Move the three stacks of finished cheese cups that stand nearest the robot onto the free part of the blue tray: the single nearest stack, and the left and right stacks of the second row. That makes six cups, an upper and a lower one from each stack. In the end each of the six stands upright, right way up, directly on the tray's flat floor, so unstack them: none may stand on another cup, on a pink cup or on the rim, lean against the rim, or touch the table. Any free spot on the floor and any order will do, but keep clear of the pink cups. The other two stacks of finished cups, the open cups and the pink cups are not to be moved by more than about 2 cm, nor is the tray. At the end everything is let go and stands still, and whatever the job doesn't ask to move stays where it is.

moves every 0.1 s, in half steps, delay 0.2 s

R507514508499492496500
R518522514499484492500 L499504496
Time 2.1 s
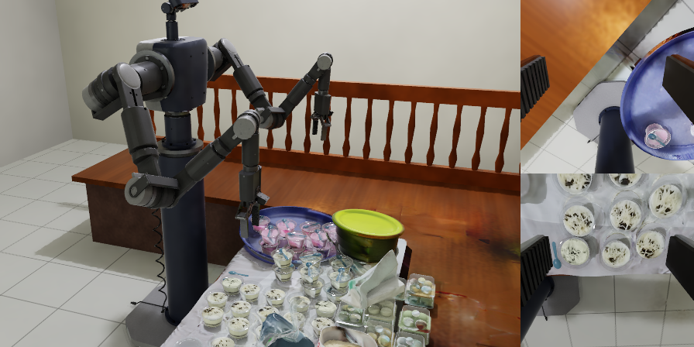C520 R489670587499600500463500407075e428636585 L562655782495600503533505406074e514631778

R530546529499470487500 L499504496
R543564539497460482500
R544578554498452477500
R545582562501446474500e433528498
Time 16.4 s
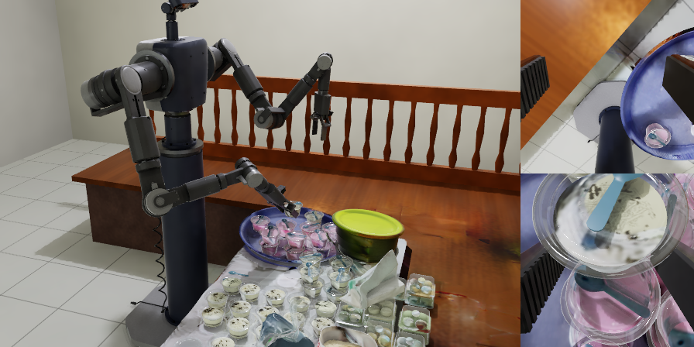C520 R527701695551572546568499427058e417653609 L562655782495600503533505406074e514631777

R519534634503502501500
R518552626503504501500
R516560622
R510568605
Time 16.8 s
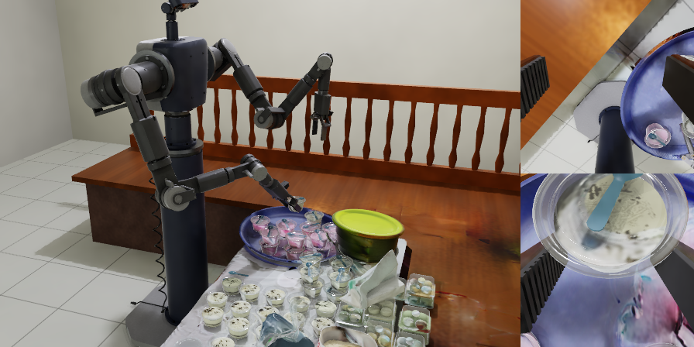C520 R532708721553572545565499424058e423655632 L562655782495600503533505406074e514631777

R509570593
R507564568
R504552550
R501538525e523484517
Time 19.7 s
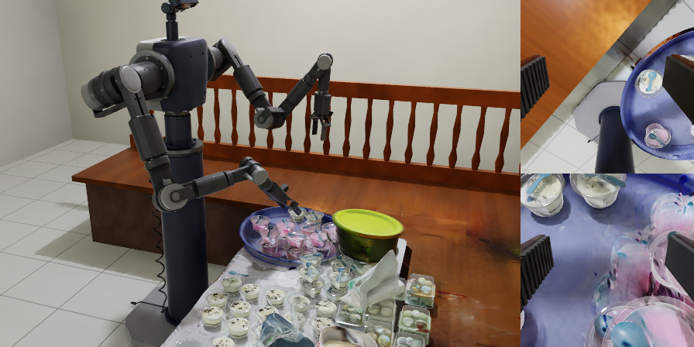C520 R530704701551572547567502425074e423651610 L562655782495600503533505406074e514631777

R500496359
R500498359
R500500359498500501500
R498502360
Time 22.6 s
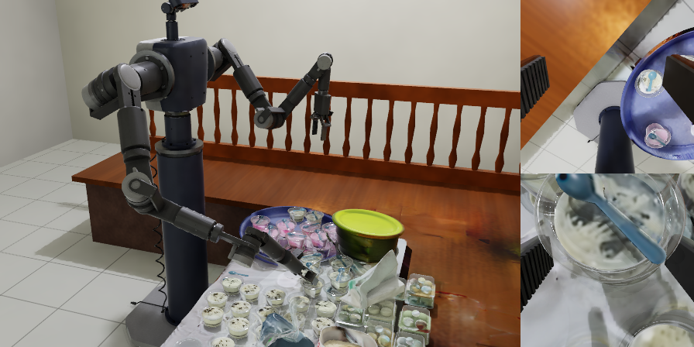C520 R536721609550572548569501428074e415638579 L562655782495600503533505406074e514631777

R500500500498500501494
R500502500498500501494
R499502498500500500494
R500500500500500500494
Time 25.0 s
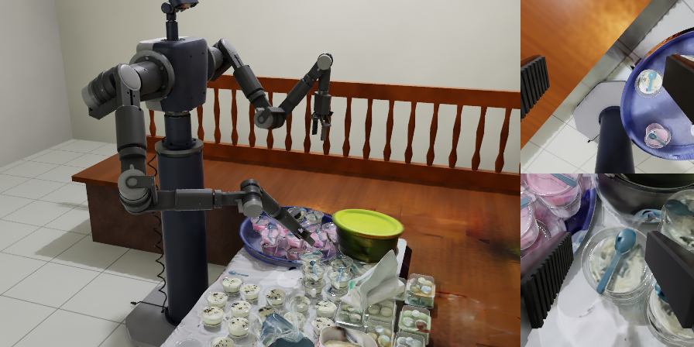C520 R536699634556572541560500420051e411636575 L562655782495600503533505406074e514631777

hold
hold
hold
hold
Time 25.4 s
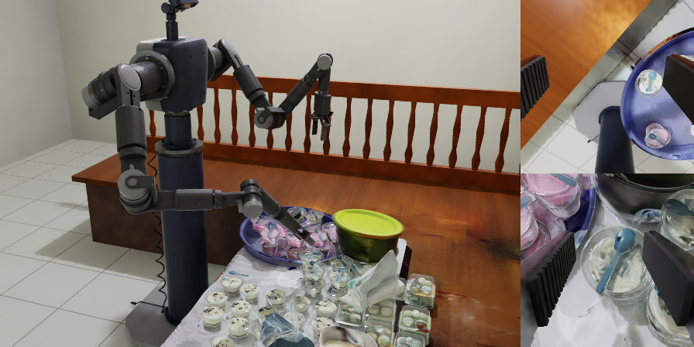C520 R536699634556572541559500420048e411636575 L562655782495600503533505406074e514631777

R495504482500500500528
R494508466501500502528
R490516433501502502520
R488520411502502499505
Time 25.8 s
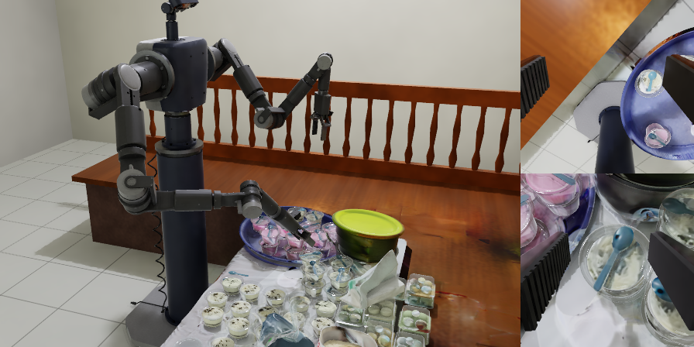C520 R536699632556572542560500420063e410635574 L562655782495600503533505406074e514631777

R490526405
R495528414
R500518438
R503514456
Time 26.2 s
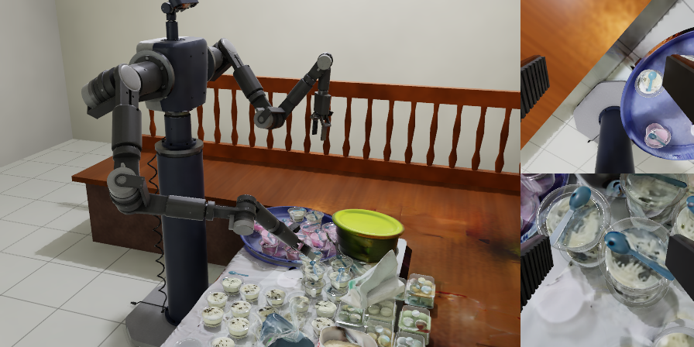C520 R535703615556571542560500420074e406634571 L562655782495600503533505406074e514631777

R503506480
R500502496
hold
hold
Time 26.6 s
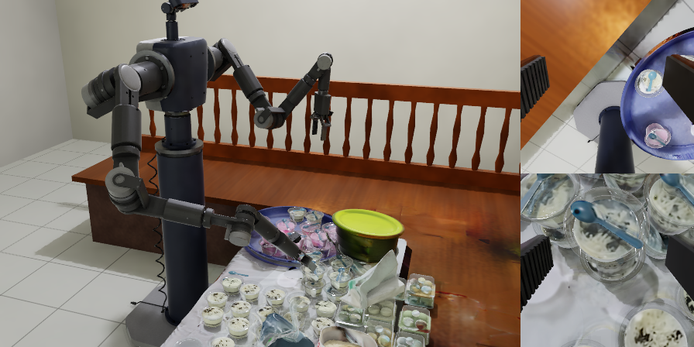C520 R534706607556572541559501419074e406634571 L562655782495600503533505406074e514631777

R501514502
R501530502
R502550506
R504566509
R514554520
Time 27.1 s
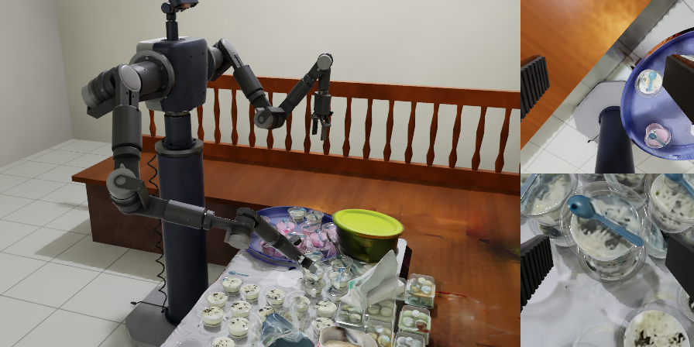C520 R535710607556572541559500419074e407635573 L562655782495600503533505406074e514631777

R524538525
R526520524
R525510521
R515504511500500500495
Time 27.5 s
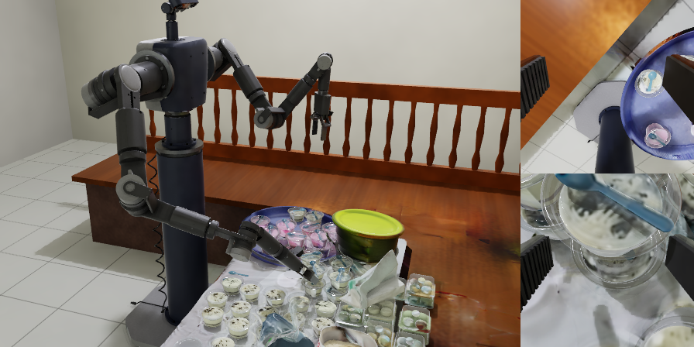C520 R537720611556572541559501419074e411639579 L562655782495600503533505406074e514631777

R507500506500502500495
R501500502500500500494
R498502501500500500494
R500500500500500500494
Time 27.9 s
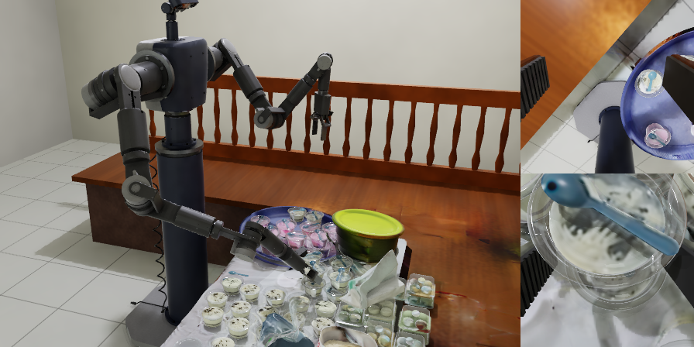C520 R540721612556572541558501419069e414640581 L562655782495600503533505406074e514631777

R500500500500500500494
R500500500500500500494
R500500500500500500495
R500500500500500500494
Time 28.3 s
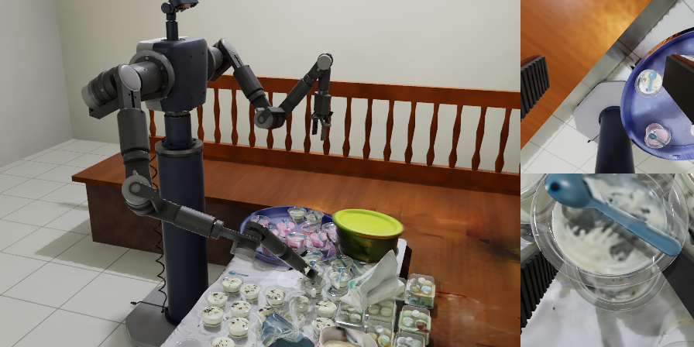C520 R540721612556572541558501419063e414640581 L562655782495600503533505406074e514631777

R500500500500500500507
hold
R497490499
R497482497
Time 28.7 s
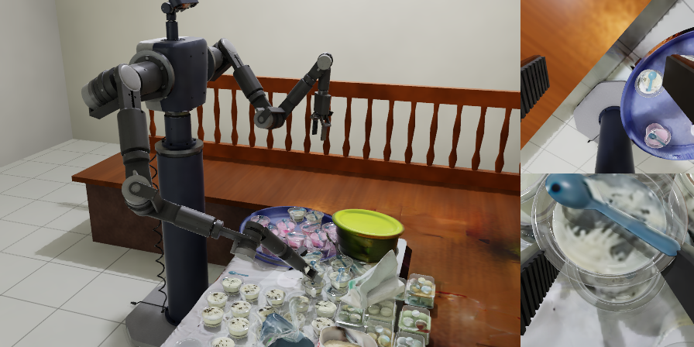C520 R540721612556572541558501419061e414640581 L562655782495600503533505406074e514631777

R497478497
R497478497
R499486496
R499496498
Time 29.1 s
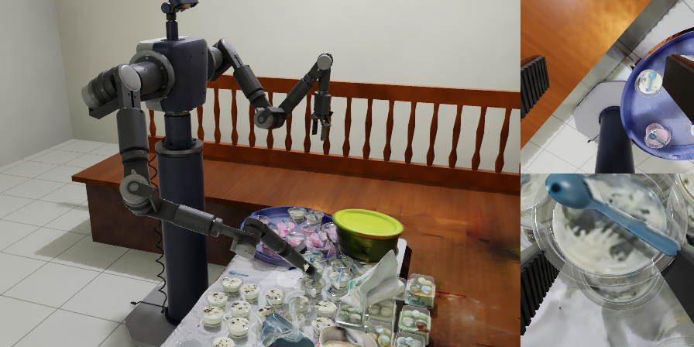C520 R540718612556572541558501419061e413639580 L562655782495600503533505406074e514631777

hold
hold
R502482499
R503464501
R504436516
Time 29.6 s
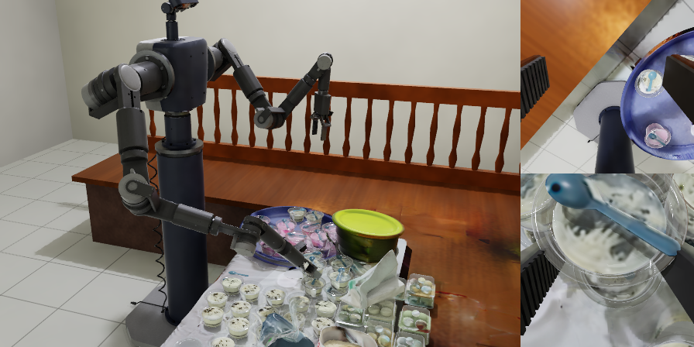C520 R539717612556572541558501419061e412638578 L562655782495600503533505406074e514631777

R502418529499502498500
R501432564499506498500
R497454593497508499500
R493476622499506498500
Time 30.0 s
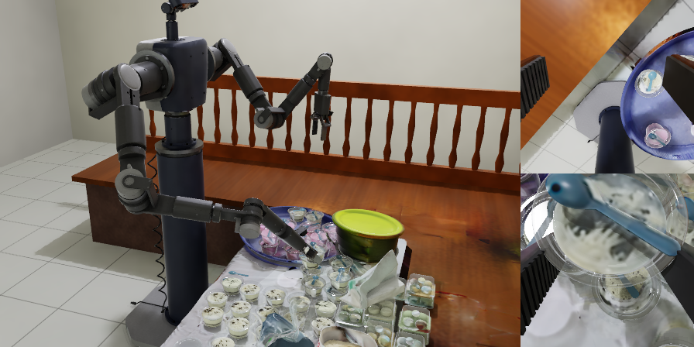C520 R540704617557572540556502417061e411635575 L562655782495600503533505406074e514631777

R492490636499508498500e508542550
R492496642499508498500e514552570
R490496649501508497500
R491496647502508499500
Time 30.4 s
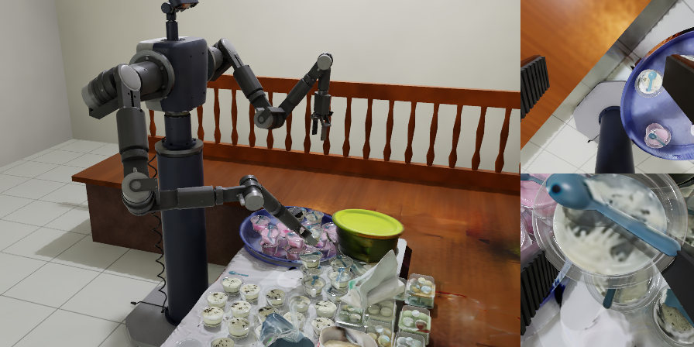C520 R539700640560573533549500413061e412639581 L562655782495600503533505406074e514631777

R490494649504508499500
R492494648504510499500
R490494649502510499500
R493492650502510499500
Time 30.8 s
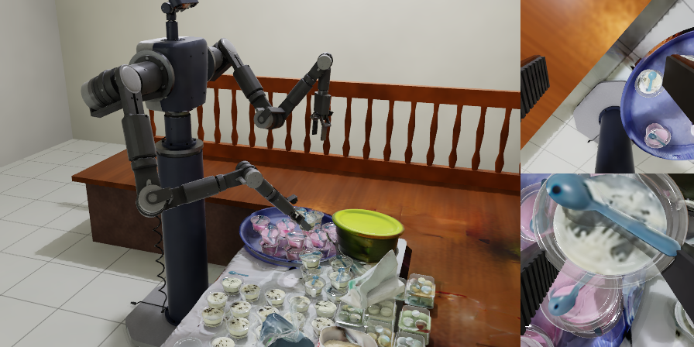C520 R538700667563572528541499409061e416649599 L562655782495600503533505406074e514631777

R491494651504508500500
R491498651504508500500
R489502647502510499500
R488528637504508500500
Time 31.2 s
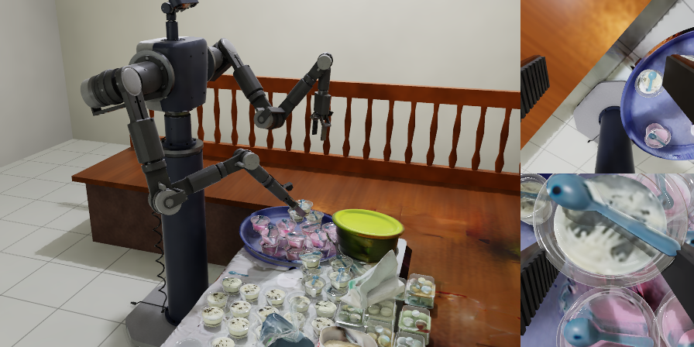C520 R536700695565572523534499406061e418656625 L562655782495600503533505406074e514631777

R489556624504506500500e499492594
R491586583e501492559
R493598554500500500500
R493592526
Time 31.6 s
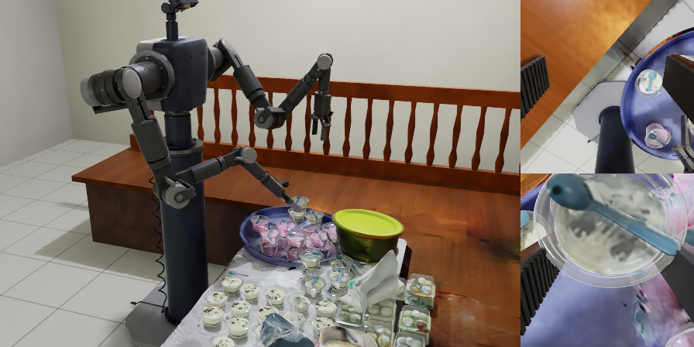C520 R535708720567571520528500404061e418656647 L562655782495600503533505406074e514631777

R491576516
R497550508e513494501
R498534501e517494494
R504512499
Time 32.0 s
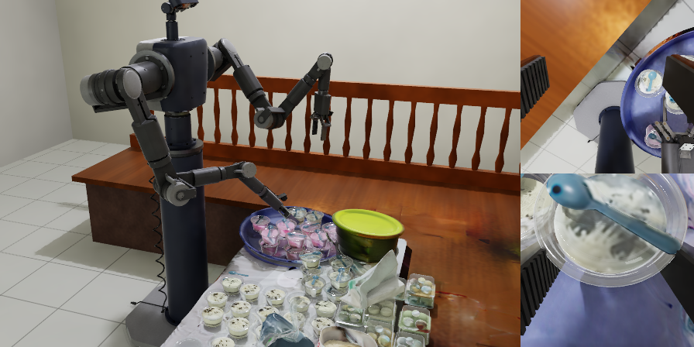C520 R534726725567572519527500404061e417656653 L562655782495600503533505406074e514631777

hold
hold
hold
R500504500500500500515
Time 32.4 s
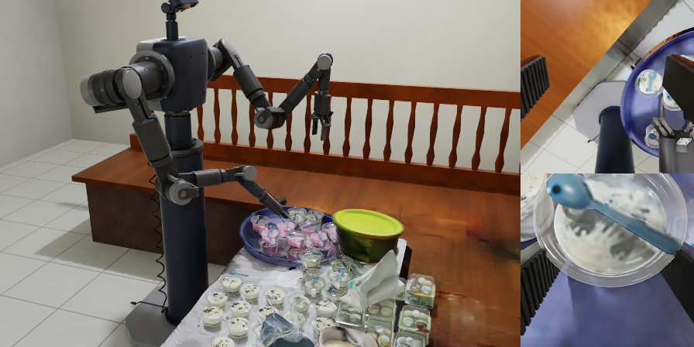C520 R534729725567572519527501404061e419655652 L562655782495600503533505406074e514631777

R500506500500500500515
R489498498500500500511
R476490494
R471484492
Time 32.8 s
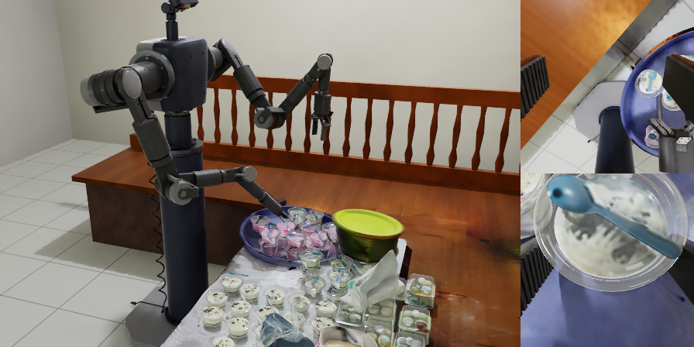C520 R534729725567572519527500404073e418656652 L562655782495600503533505406074e514631777

R466486489e485510471
R479468489e497504469
R494450485
R504420477
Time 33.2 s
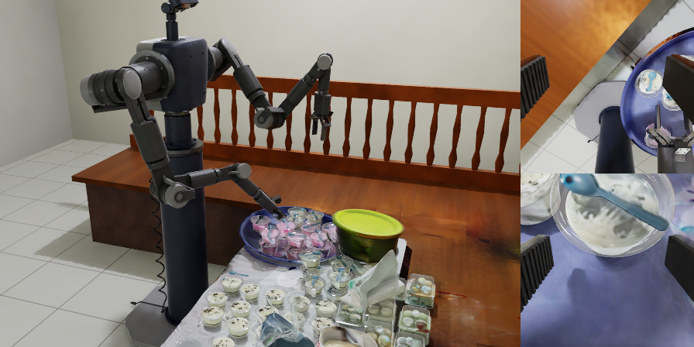C520 R527726724566572519527501404074e415657648 L562655782495600503533505406074e514631777

R504402471
R507408446499506498500
R506424425499510498500
R504458398500516500500
